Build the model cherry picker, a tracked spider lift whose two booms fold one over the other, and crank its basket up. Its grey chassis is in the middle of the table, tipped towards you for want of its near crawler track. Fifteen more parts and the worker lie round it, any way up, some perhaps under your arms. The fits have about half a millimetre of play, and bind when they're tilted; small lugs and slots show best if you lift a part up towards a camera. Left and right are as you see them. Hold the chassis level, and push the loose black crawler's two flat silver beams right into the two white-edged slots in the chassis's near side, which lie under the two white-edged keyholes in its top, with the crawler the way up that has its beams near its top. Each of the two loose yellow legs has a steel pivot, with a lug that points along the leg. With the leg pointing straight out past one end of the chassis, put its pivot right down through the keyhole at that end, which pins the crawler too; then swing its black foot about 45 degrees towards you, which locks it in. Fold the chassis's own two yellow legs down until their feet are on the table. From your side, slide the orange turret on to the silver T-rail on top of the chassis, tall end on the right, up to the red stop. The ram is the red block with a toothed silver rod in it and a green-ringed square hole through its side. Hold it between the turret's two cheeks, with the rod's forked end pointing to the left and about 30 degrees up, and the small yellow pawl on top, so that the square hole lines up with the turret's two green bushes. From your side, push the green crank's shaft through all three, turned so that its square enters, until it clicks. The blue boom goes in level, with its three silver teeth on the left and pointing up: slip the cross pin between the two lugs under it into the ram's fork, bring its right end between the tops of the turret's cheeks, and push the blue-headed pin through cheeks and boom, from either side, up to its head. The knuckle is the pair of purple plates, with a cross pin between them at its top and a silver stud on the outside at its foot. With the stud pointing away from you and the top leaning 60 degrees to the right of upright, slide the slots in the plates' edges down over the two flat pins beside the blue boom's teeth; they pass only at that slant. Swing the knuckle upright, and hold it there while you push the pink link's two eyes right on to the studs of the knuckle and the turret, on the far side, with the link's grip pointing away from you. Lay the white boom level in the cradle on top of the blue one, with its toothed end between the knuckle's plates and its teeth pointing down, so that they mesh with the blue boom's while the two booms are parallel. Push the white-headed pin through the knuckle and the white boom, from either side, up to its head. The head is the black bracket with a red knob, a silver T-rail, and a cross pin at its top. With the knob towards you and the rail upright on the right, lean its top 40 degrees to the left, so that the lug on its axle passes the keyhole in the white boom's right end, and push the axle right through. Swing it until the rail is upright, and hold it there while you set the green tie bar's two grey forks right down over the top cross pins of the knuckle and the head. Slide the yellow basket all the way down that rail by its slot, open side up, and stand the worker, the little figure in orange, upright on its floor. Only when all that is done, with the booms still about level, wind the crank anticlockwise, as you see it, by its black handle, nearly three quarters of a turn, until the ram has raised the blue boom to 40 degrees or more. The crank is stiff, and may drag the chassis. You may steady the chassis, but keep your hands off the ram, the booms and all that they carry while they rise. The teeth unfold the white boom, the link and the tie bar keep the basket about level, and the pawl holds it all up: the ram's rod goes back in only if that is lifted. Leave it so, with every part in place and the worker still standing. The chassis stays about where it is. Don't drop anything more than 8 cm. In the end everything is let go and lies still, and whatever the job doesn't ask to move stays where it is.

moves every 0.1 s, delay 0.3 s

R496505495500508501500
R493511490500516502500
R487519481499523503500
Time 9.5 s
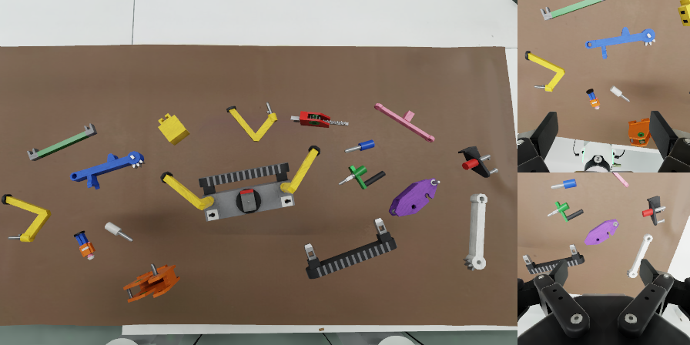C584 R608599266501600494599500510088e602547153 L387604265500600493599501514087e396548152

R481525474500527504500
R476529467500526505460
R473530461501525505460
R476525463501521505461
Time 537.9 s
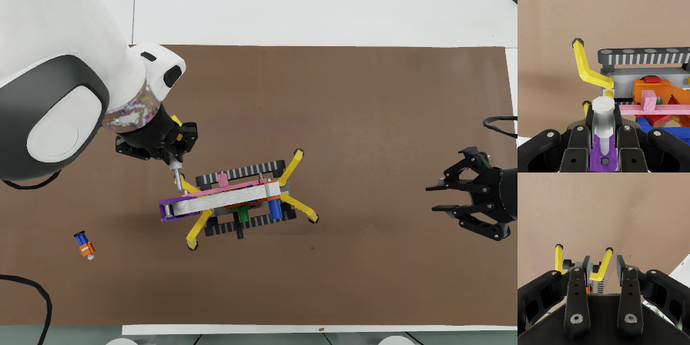C584 R581624252467594497524506403035e601545135 L460626272504597477599500517019e408560179

L502500500
hold
hold
hold
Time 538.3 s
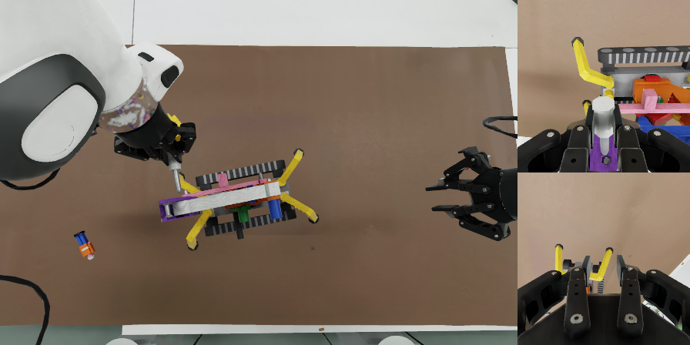C584 R581624252467594498524506403035e601545135 L460626272505597476599499517019e407560179

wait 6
L501500497499500500490
L502500494
L502500494
L502499493
L501499493
L501499492
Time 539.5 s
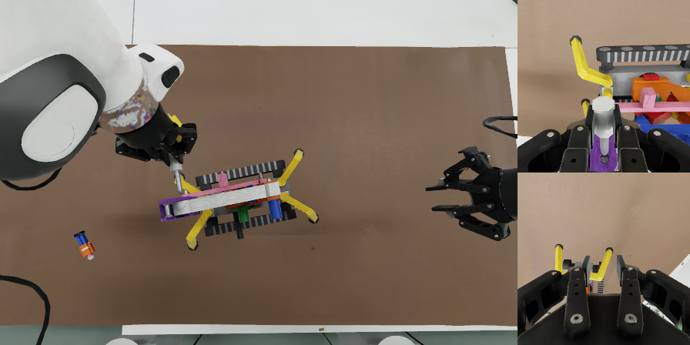C584 R581624252467594498524506403035e601545135 L461626271506597475599498517019e407560179

L500499492
L500499492
L501499492
L501499495
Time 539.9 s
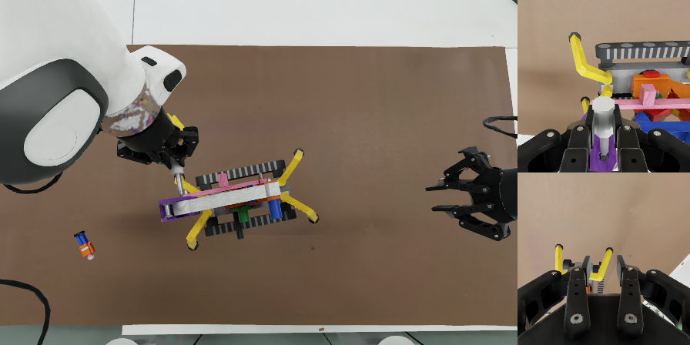C584 R581624252467594497524506403035e601545135 L461626269506597475599498516019e407559178

L501500497
hold
hold
hold
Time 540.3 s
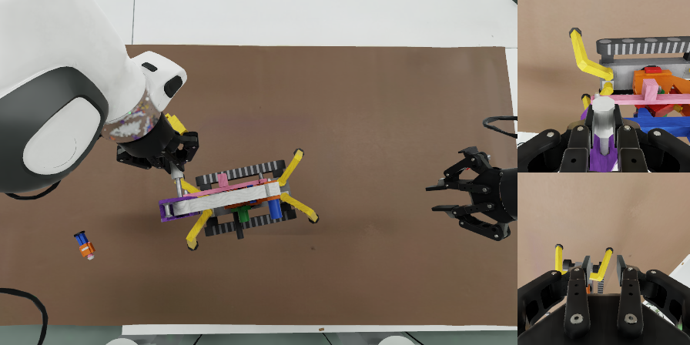C584 R581624252467594498524506403035e601545135 L461626267506597474599499516019e407559177

hold
L500499498501498501490
L499498496502496501490
L499497495503496500490
L499497493504496500490
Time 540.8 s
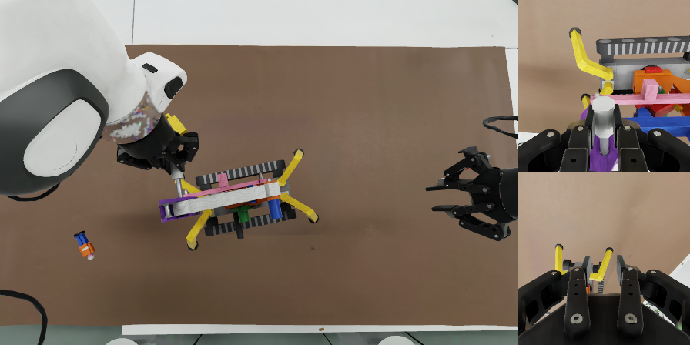C584 R581624252467594497524506403035e601545135 L461626267506597475599498516019e407558176

L498498492502495500490
L498499491500494500490
L499501491498495500490
L500502492496496500490
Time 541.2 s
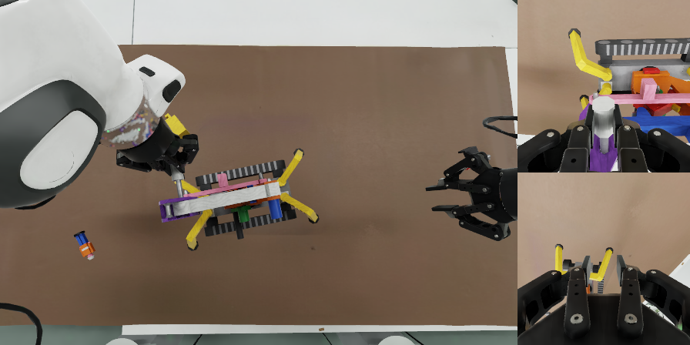C584 R581624252467594498524506403035e601545135 L461625266507597478598497518019e407557173

L502502491495499501490
L504502490494501503490
L505501488495503504490
L506501486497503504490
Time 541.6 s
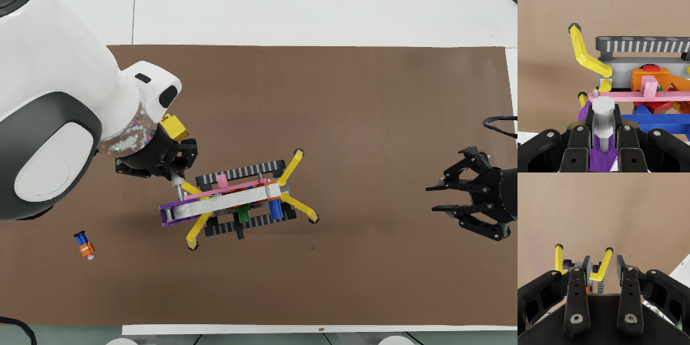C584 R581624252467594497524506403035e601545135 L461625264508597477598497521019e407555171

L505500486499502504490
L502499489501500504490
L500499490501498503490
L499499491501496502490
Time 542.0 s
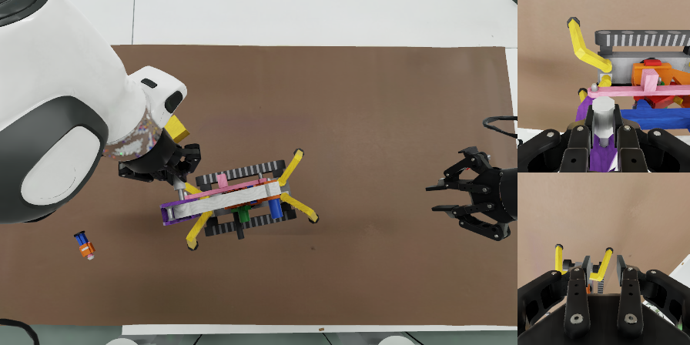C584 R581624252467594497524506403035e601545135 L463626262507597475598498519019e407555171

L499500490499496501490
L501501490497497499490
L502501490497499499490
L503501491498501499490
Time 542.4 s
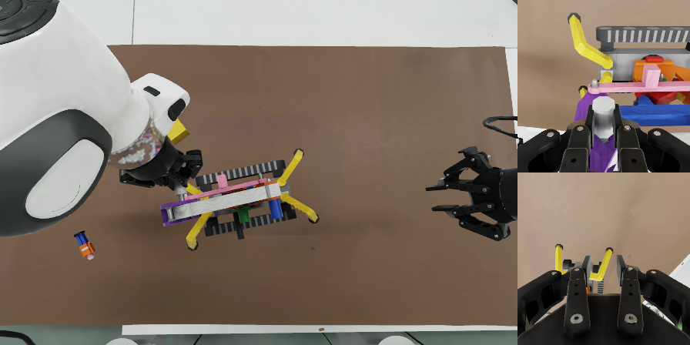C584 R581624252467594497524506403035e601545135 L463626259506597476598499520019e407554169

L503500490
L504500488500502501490
L504500488
L504500485
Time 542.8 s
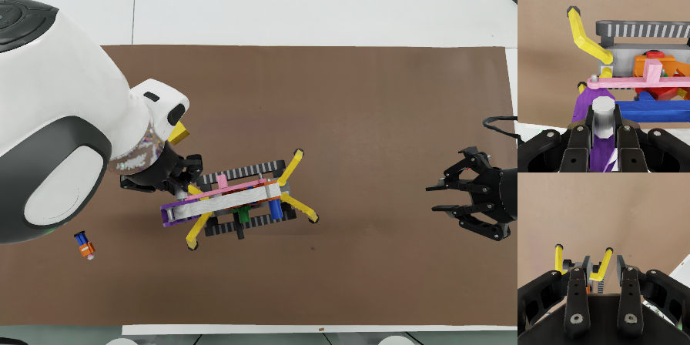C584 R581624252467594498524506403035e601545135 L463626258507596475598499520019e407554167

L504500483499501502490
L504500483
L504500484
L504500484497501501490
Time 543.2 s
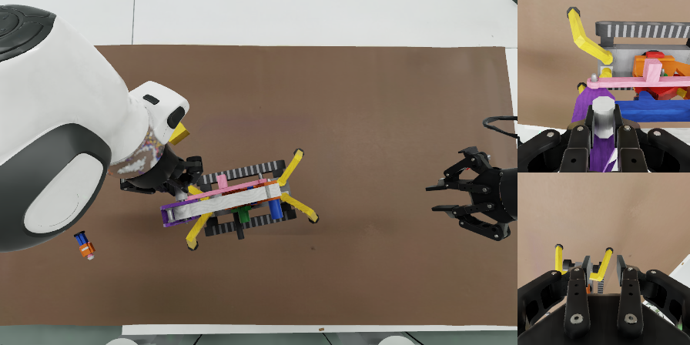C584 R581624252467594497524506403035e601545135 L463626257507597476598498520019e407553166

L504500486497501501490
L503501487497501501490
L503501487497501501490
L503501487497501501490
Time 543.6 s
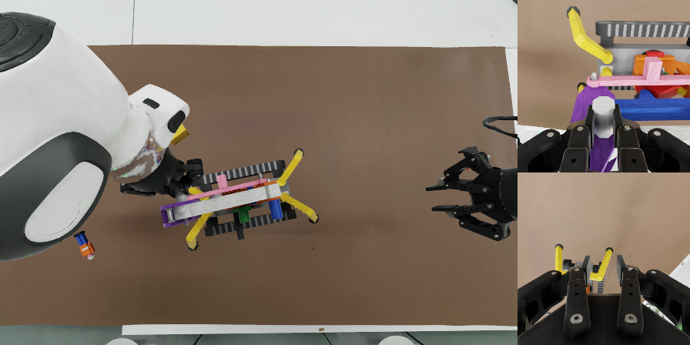C584 R581624252467594497524506403035e601545135 L464626256506597477598498520019e406553165

L503501487497501501490
L503501487497501501490
R513503504505498498500 L502500493499500501490
R527507509511496495500 L500500500500500500490
R541511511512496494508 L500500500500500500516
R548513509511498494508 L500500500500500500516
R550512506509499495508 L500500500500500500516
R549512506508499495500 L499493501500500500508
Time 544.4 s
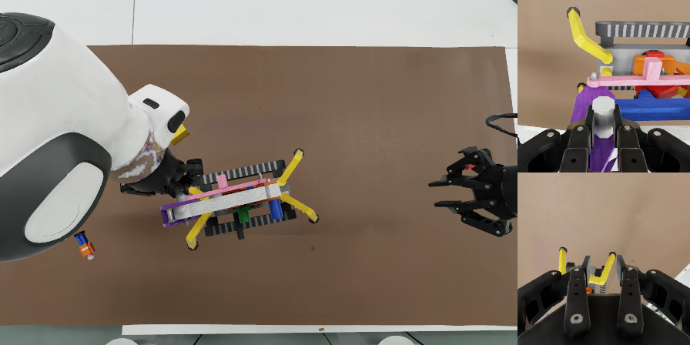C584 R586626256470595503526511404035e601545135 L464626256507597477598498520019e406553165

R548512506506500495500 L499486503
R548513507505500495500 L499480505
R534510505504500496500 L499482505
R535513508503499496500 L497475506
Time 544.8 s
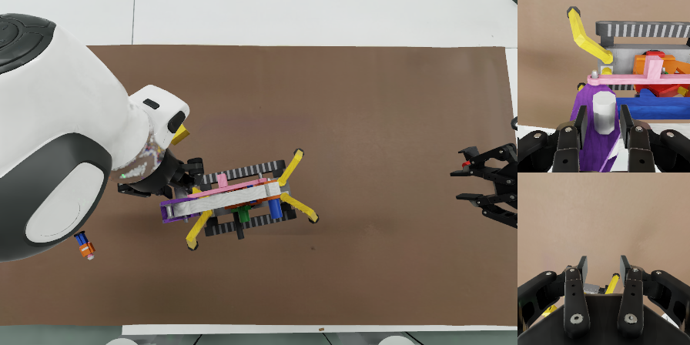C584 R600629260475596511526518405044e602545136 L463625256507597478598498520035e406552165

R537516510503499495500 L496470507
R544520512502500494500 L496464509
R547523513502500494500 L485465507501496500500
R548525514501499494500 L475469505504492499500
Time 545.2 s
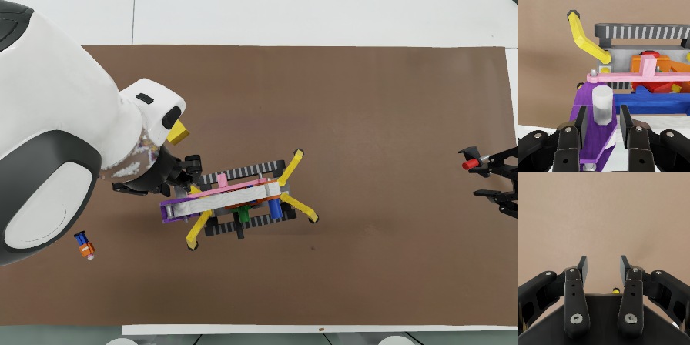C584 R610632262478597515526520406044e603545137 L463620257507598479598497520035e406552164

R547525515501498494500 L466473500506489498500
R534517512501498495500 L472480497504491499500
R532517513501498495500 L468490490504490499500
R533518514500497495500 L465500487503489499500
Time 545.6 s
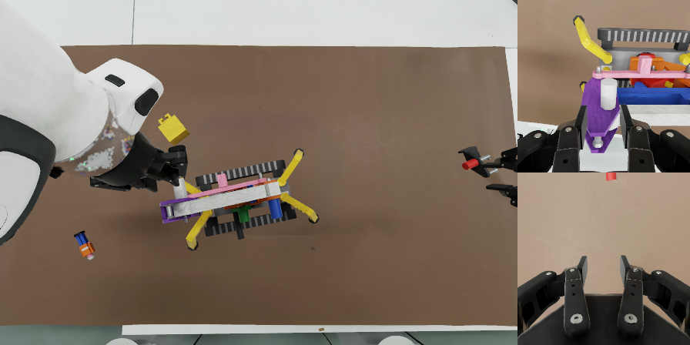C584 R623639265484597516526520406044e604545142 L458611259509598483597495525035e405551161

R538522515500497494500 L459507485502487499500
R533519513500497495500 L465507486501489499500
R532524513499496495500 L464508485501489498500
R530527514499494494500 L464509484501489498500
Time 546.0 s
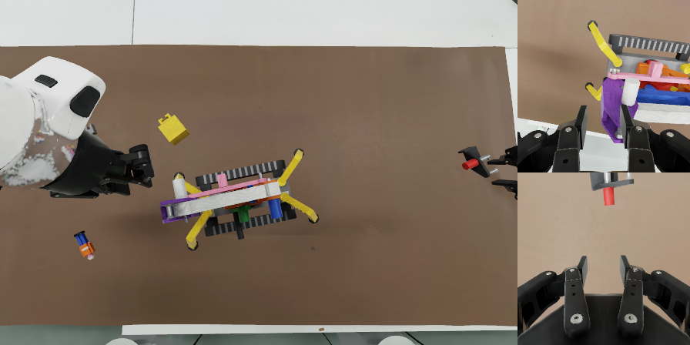C584 R631645267488598517528520406044e605546147 L448609257512598487594493534035e403549153

R531531515499493493500 L459511483501488498500
R526526513499494494500 L467509486501491498500
R521530512497495495500 L467509485501490497500
R516534511497496496500 L466510484501490497500
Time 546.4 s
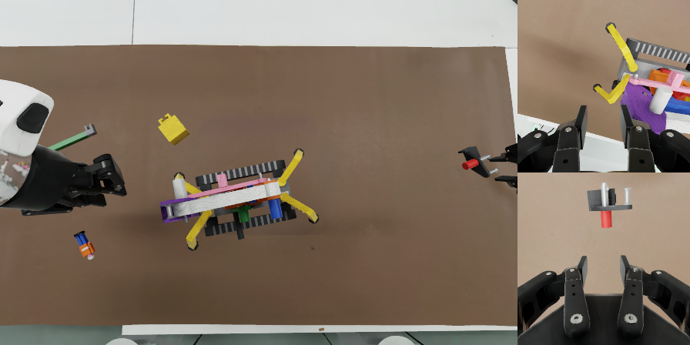C584 R638653270492598516533518407044e607548154 L437612253515598489589492545035e402547144

R514539511496496497500 L461512483501489496500
R512533510497496498500 L468510486502491497500
R510521508498497498500 L468510486502490496500
R509508507 L468511485502490496500
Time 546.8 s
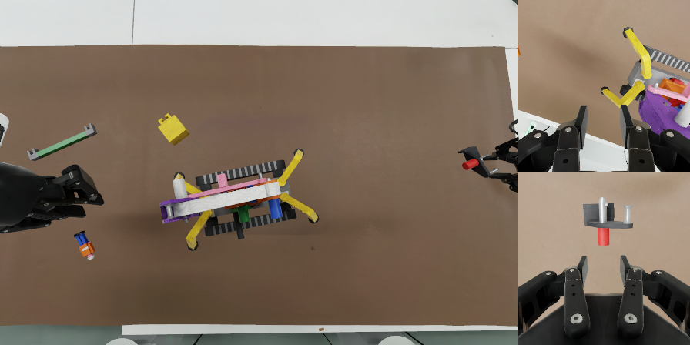C584 R642663272494599513536514408044e609550161 L426615249519598490583490555035e401547137

R507500505 L468511485502489495500
R507496504 L470510487502490495500
R506497503 L475508489503491495500
R506498502 L480505491503493496500
